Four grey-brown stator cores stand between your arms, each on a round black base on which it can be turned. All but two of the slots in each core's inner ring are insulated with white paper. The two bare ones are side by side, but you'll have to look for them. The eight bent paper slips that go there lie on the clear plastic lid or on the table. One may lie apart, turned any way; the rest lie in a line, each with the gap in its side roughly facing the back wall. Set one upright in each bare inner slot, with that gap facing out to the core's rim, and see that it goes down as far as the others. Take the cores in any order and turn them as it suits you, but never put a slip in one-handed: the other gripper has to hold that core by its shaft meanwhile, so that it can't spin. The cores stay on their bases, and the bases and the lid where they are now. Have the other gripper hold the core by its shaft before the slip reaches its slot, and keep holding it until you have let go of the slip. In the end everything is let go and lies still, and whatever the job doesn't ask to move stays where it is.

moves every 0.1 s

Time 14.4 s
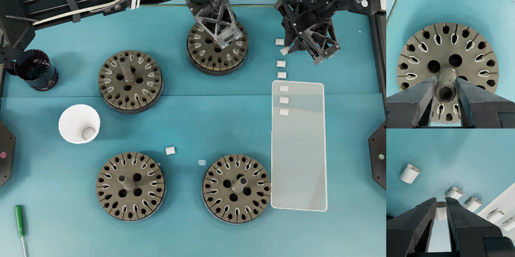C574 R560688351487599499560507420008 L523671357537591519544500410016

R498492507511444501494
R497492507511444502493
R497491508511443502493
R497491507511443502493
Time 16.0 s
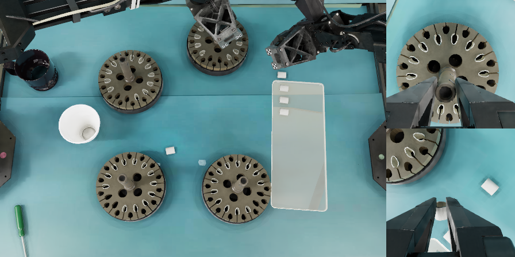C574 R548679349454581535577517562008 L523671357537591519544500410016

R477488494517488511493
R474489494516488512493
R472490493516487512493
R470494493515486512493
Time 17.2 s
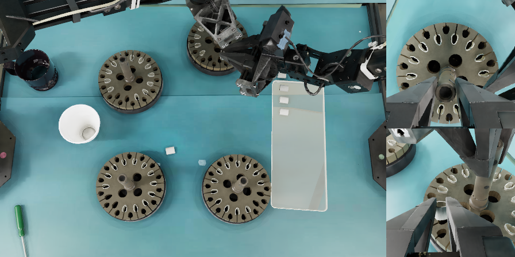C574 R520678344416538537541502591008 L523671357537591519544500410016

R483493507504498505493
R485493506503499504493
R487492506503499504493
R491495504502499504493
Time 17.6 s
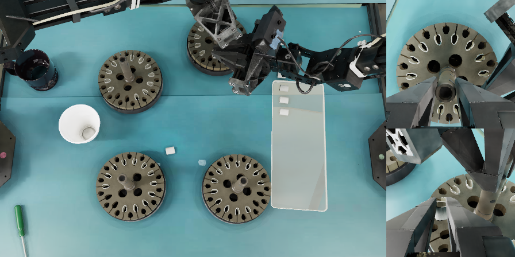C574 R517678345414536536539501592008 L523671357537591519544500410016

R494499504502500503493
R496500504
R496498504
R496495504501500503493
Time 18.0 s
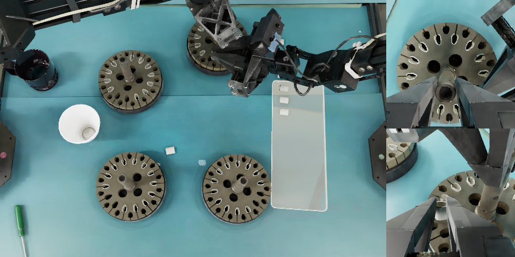C574 R516680345414536536539501592008 L523671357537591519544500410016

R496493504501500503493
R496493504
R497492505
R497493505
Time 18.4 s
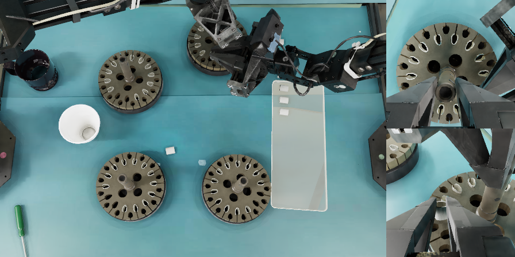C574 R516680345413535536539501592008 L523671357537591519544500410016

R497493504
R499495503
R500498502
R500498501
R500498501
hold
R500498501
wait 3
R500498502
hold
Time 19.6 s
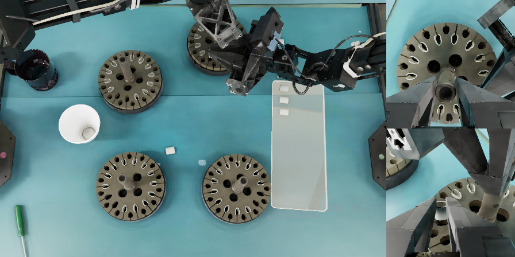C574 R515679346413533536539501592008 L523671357537591519544500410016

hold
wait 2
R500503499
R500506499
R500506499
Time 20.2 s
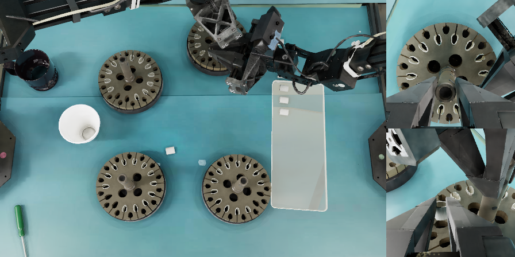C574 R515678346413532537539501592008 L523671357537591519544500410016

R500510498
R501514498
R500512498
R501511498
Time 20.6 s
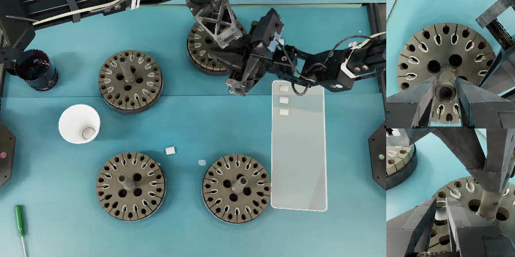C574 R515680346413532537540502592008 L523671357537591519544500410016

R500509498
R500509498
R500508498
R501508497
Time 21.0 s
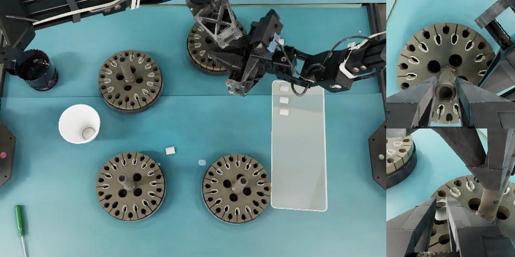C574 R515681346413532537540502592008 L523671357537591519544500410016

R501507498
R500507498
R500507497
R500505498
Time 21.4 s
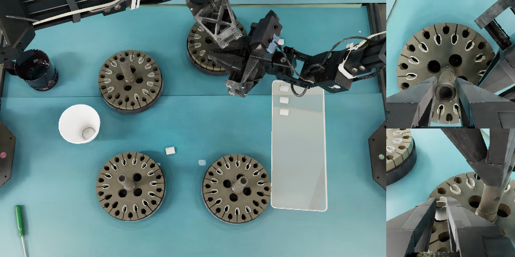C574 R515682346413533537539501592008 L523671357537591519544500410016

R500503498
R500502499
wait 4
R500500499
R500501497
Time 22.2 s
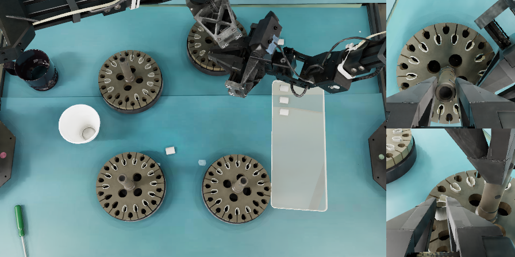C574 R515682346413533537540501592008 L523671357537591519544500410016

R500501497
R500502497
R500502497
R500502497
R500501497
R500501497
R500501498
R500501498
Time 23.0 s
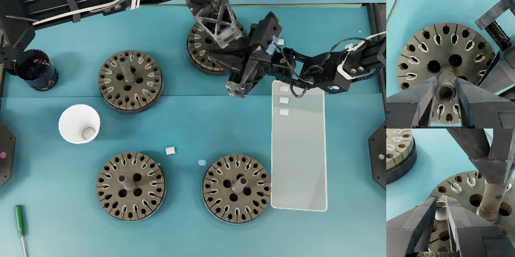C574 R515682346413533537540501592008 L523671357537591519544500410016

R500501498
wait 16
R501501500
R501503500
R500502501
hold
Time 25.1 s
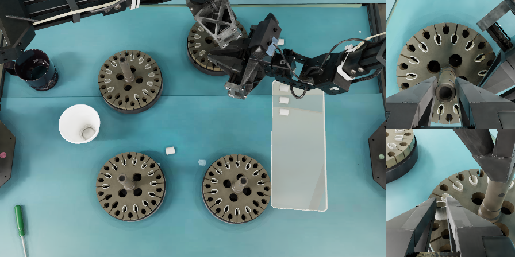C574 R515683345413533537539501592008 L523671357537591519544501410016

hold
R499502501
R499502501
R499502501
R499503501
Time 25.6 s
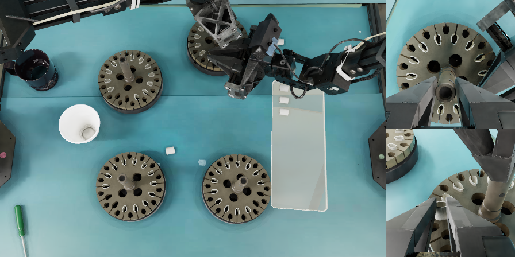C574 R515683345413532537539501592008 L523671357537591519544501410016

R499503501
R499503502
R500503502
R500504502
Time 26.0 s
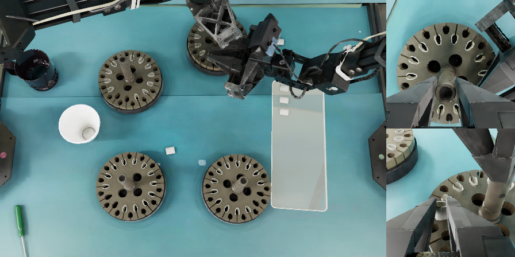C574 R515683345413532537539501592008 L523671357537591519544501410016

R500505501
R501505500
R501505501
hold
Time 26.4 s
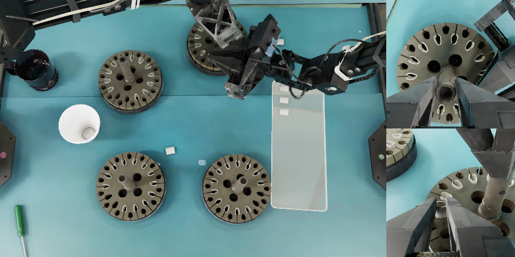C574 R515684345413533537539501592008 L523671357537591519544500410016

hold
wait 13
R500499500500500500514
R500500500500500500514
R500499500501500500511
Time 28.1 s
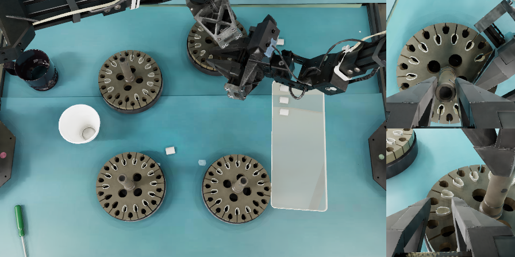C574 R515685345413533536539501592020 L523671357537591519544500410016

hold
R499498501
R500497501
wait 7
R508496499496502496500
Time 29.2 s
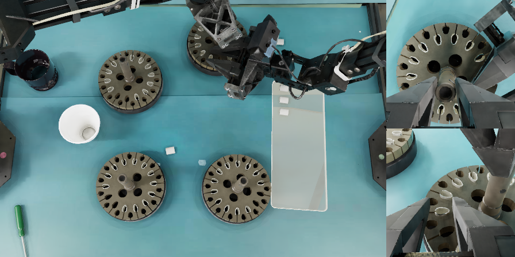C574 R515684345413534537539500592021 L523671357537591519544500410016

R516493497493505492500
R526489498490508489500
R532490499487510487500
R535493503486512487500 L499500499499507500490
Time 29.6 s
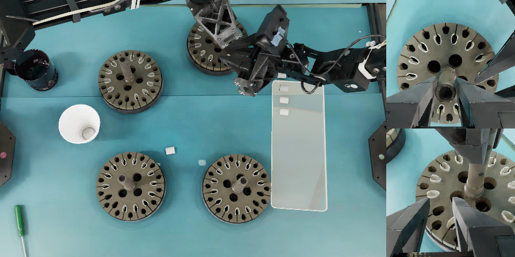C574 R523681345422549540548505588021 L523671357538591518542500409016

R536495506485513487500 L500499499500513500490
R536498511485514488500 L500500498500516500490
R536499513485515489500 L500500498499517500490
R533501514485515489500 L500500498499517500490
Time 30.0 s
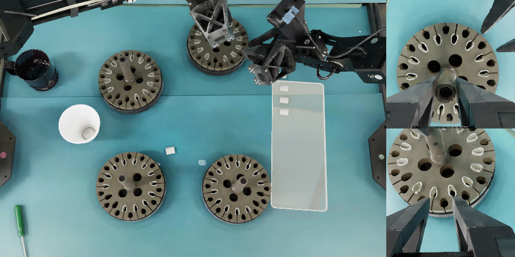C574 R536680347438567541563512577021 L523671356541591510523501403016

R530500515485515490500 L500499499499517500490
R526499518485515491500 L501499499499517500490
R524499518485515492500 L501500498499517501490
R521500517484515492500 L499500500499510501490
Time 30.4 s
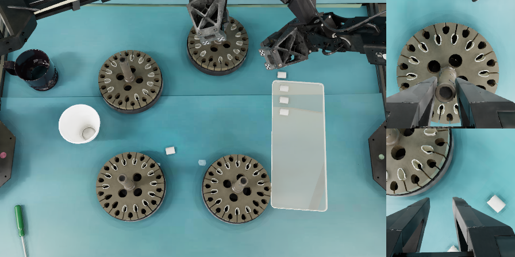C574 R546681352454581536577516562021 L523671356542591502501501400016

R520500517484514492500 L499500500498503500490
R518502516484513492500
R518505516483514492500
R516507514483513492500
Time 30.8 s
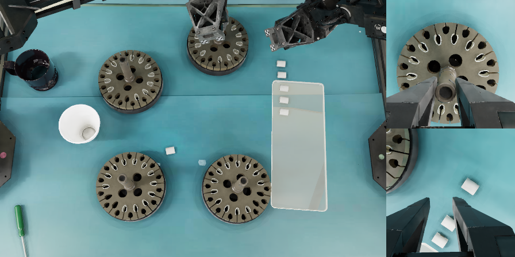C574 R553682356467591526587519545021 L523671356542591501500501400016

R514508513483513492500
R508505510488508494500
R507506508488507495500
R506506508488507495500
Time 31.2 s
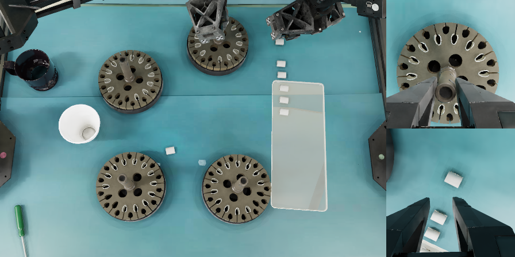C574 R557684358477596513593518533021 L523671356542591500500500400016

R506506508489507495500
R504506508491506496500
R503506506492505496500
R503507506493505497500
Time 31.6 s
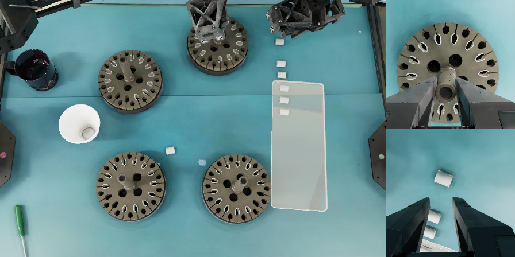C574 R559687359482598504595516526021 L523671356542591500500500400016

R503507506493504497500
R503506505494504497500
R501502506493523499500
R501501505492541499500
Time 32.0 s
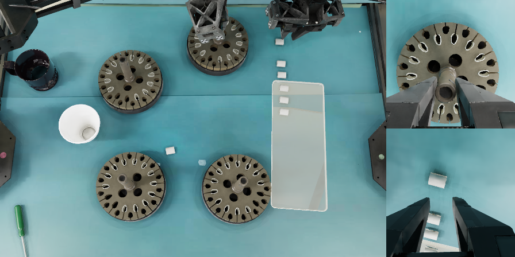C574 R559688359485599498599515506021 L523671356542591500500500400016

R500500505492550499500
R500500504492552499500
R501500504492553499500
R500500504492552499500
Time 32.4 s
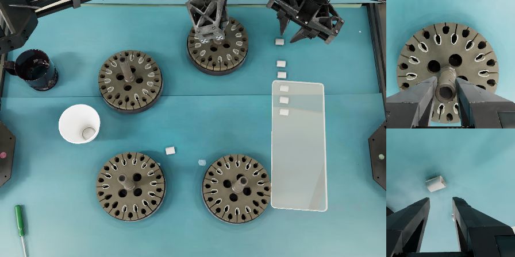C574 R559688359485599499580511441021 L523671356542591500500500400016

R500500504492552499500
R500500504492552499500
R500500503492552499500
R501500502492552499500
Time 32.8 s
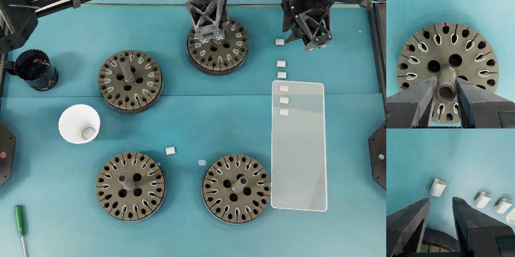C574 R559688359485599499524503403021 L523671356542591500500500400016

R501500502495532500500
R501500502498512500500
hold
hold
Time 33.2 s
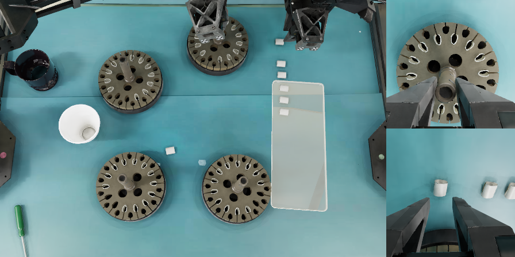C574 R559688360485599500506501400021 L523671356542591500500500400016

R502500501
R502501501
hold
hold
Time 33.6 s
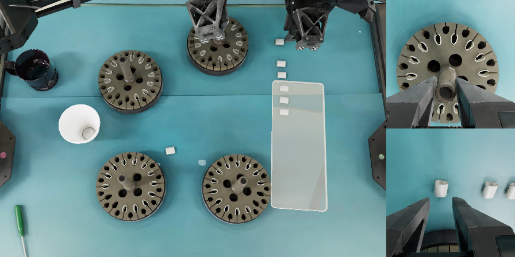C574 R559688360485599499505500400021 L523671356542591500500500400016

hold
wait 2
R499505500499508500500
R497510500499517500500
R498514499500513500500
